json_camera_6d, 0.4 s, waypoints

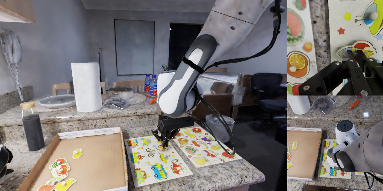R 101 230 660, 0 94 35, -97 9 -24, 12. Camera 413, 0 -97 -25
{"arm": {"position": [0.101, 0.230, 0.660], "rotation": [0.257, 0.337, -0.906, -0.966, 0.085, -0.242], "gripper": 0.012}}

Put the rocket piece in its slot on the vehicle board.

{"arm": {"position": [0.099, 0.229, 0.662], "rotation": [0.257, 0.340, -0.905, -0.966, 0.086, -0.242], "gripper": 0.000}}
